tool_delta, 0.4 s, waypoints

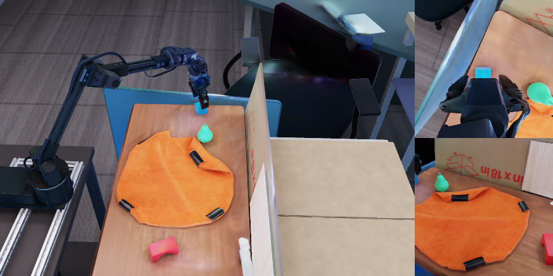R -18 788 964, 17 98 8, 40 1 -92, 51. Camera 838, 0 70 71, 100 0 0

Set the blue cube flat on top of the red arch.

R495499529499498500501
